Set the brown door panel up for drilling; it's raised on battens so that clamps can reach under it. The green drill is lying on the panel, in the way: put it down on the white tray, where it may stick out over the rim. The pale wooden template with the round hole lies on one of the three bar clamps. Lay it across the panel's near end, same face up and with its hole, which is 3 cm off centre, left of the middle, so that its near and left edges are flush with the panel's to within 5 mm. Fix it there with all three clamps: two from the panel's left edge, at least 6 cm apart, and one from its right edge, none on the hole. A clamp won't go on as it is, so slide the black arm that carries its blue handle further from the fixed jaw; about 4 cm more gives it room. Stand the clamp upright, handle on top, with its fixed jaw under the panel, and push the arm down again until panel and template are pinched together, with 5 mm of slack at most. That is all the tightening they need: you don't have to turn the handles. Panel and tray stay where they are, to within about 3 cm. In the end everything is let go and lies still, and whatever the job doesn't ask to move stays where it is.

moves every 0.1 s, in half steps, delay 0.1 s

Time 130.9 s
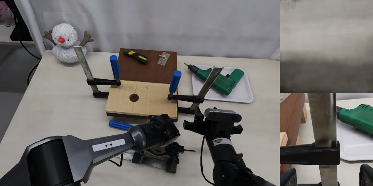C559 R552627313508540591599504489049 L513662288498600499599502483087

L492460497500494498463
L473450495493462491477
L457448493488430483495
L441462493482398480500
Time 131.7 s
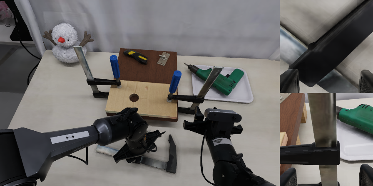C559 R552627313508540591599504489049 L496657284514598488576497564051

L437480497477362479500
L462482501486406484500
L486484504495450489500
L503484506501484494500
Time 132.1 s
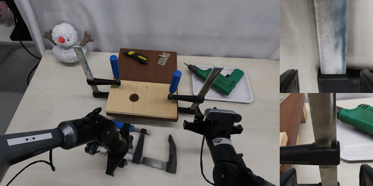C559 R552627313508540591599504489049 L487657282526596491528501596051

L505484505502494496500
L504486504
L504486504
L502488502
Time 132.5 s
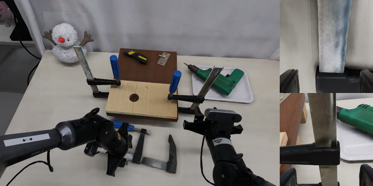C559 R552627313508540591599504489049 L487656283527596492526500597051

L502492502
hold
hold
hold
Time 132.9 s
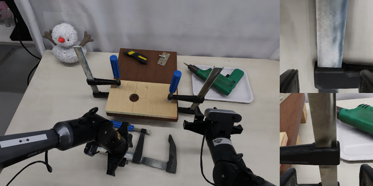C559 R552627313508540591599504489049 L488655283528596493525500597051

L502522504
L503544508500502500500
L501554506
L496556502
L496546498
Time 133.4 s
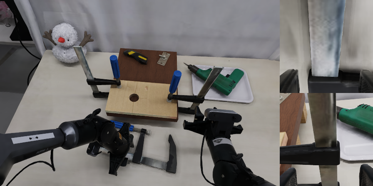C559 R552627313508540591599504489049 L488661284529595493525500597051

L496538498
L496526498500502500460
L496516498500504500460
L496512498500502502464
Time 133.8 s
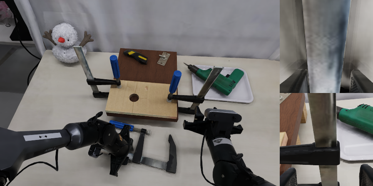C559 R552627313508540591599504489049 L489664284530595493525499597025

L496510500500502502475
L496510500500502502475
L496510500500502502475
L469494490499506510490
L441478479500508516490
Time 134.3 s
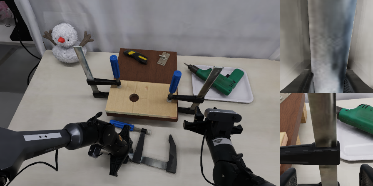C559 R552627313508540591599504489049 L488664284530595493525499597026

L416462468501510524490
L405448463503512526490
L437456475502512518490
L470468487501508508490
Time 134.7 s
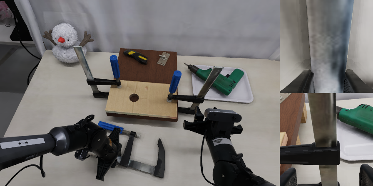C559 R552627313508540591599504489049 L474660279516598492530502595026

L496478498
L502480502
L502480500
L504480500
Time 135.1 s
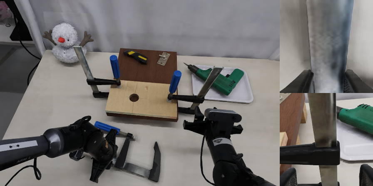C559 R552627313508540591599504489049 L474660279515599492531503595025

L504482500
L504486504
L506490503
L507494505
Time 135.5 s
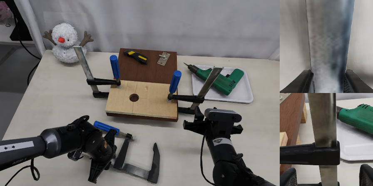C559 R552627313508540591599504489049 L473658278514599491532504595026

L507496507
L507496507
L507496507
L462476501519522504490
L417458494536546512490
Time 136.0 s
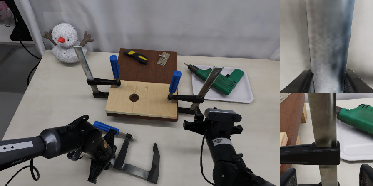C559 R552627313508540591599504489049 L473657278515599492532503595026

L391446499550566514490
L390446503556578515490
L409444515560582511490
L427440527565582504490
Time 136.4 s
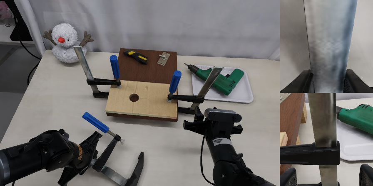C559 R552627313508540591599504489049 L457647277510599513560484578026

L440432541571576502490
L452426550576570499490
L463414561585564500490
L472406568589558504490
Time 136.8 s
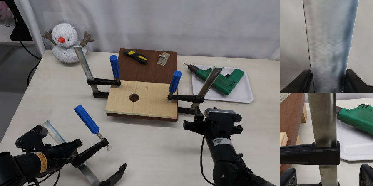C559 R552627313508540591599504489049 L443636282521587543587463532026

L479392581593546507490
L485380590595536507490
L492380602590526511490
L499378611588520516490
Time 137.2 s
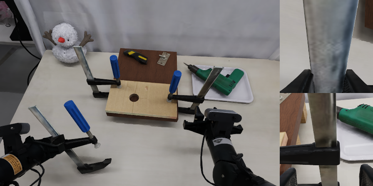C559 R552627313508540591599504489049 L436626292527567569595469493026

L506392620581518525490
L519408611569520524490
L517424595557510525490
L516440603551498526490
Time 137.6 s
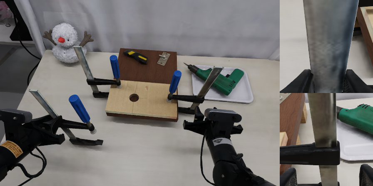C559 R552627313508540591599504489049 L436621305526554580596493473026

L511448624552486530490
L500456637552470532490
L490466636548458531490
L485468592537466520490
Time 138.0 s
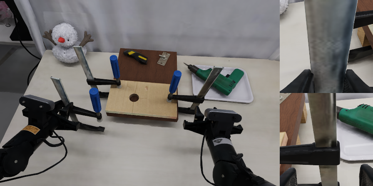C559 R552627313508540591599504489049 L441622321514544589597513478026

L486468552527478511490
L489468523521490504490
L496468517516496502490
L496468517516496502490
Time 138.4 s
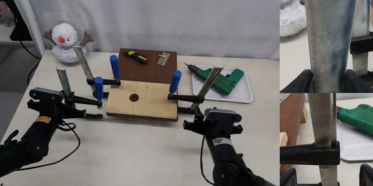C559 R552627313508540591599504489049 L439622326506541591597517486026

L496468517516496502490
L496468517516496502490
L496468515514496500490
L497470510512498501490
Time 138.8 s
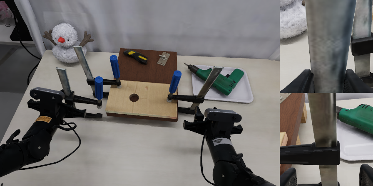C559 R552627313508540591599504489049 L439622327504539592597519487026

L499472510512498499490
L499474508510498499490
L501478506508500499490
L502486502
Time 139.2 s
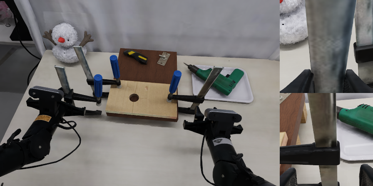C559 R552627313508540591599504489049 L439620328503536593598519489026

L502494500
hold
hold
hold
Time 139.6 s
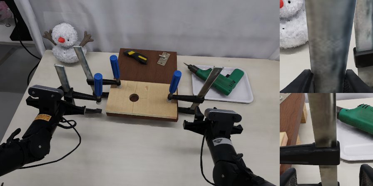C559 R552627313508540591599504489049 L439619328504535594597520489026

hold
hold
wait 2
L518506500
L538510499498500496490
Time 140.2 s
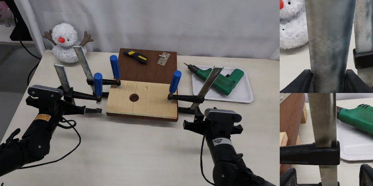C559 R552627313508540591599504489049 L440619328504535594597519489026

L556510499497500494490
L562510499497500494490
L560508497497498492490
L556506497497498492490
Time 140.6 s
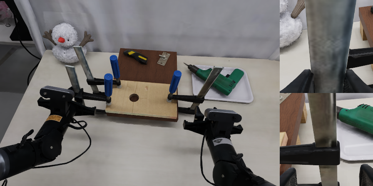C559 R552627313508540591599504489049 L450619327507535593598515487026

L529512503495496489490
L505518505494498487490
L483524510492498483490
L475528511490498481490
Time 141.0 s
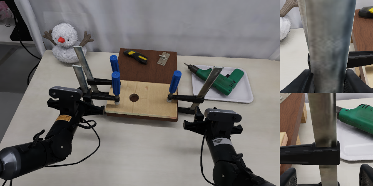C559 R552627313508540591599504489049 L453620328509536593599507488026

L481524506490500487490
L490520499493500493490
L494516497
L497516494
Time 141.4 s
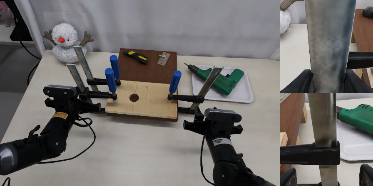C559 R552627313508540591599504489049 L451621329510537592599502488026

L495514495
L495514495
L496514496
L498510498
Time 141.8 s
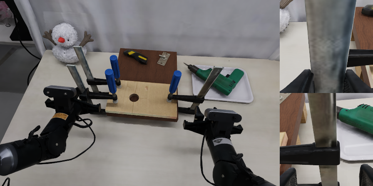C559 R552627313508540591599504489049 L451622329511538592599501488026

L498506498
L498506498
L500506498
L500506498498500500514
L500506498
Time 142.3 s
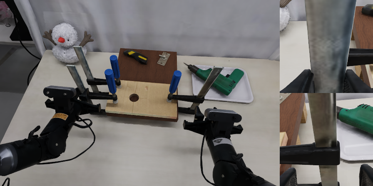C559 R552627313508540591599504489049 L451622329510538592599500489027

L500506498
L501542488485504508491
L498554486481504508490
L498550486483504508494
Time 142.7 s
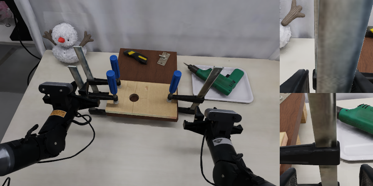C559 R552627313508540591599504489049 L451616331511531594599498490029

L499544488485502508500
L497534490489502507500
L497520494493500505500
L498510496
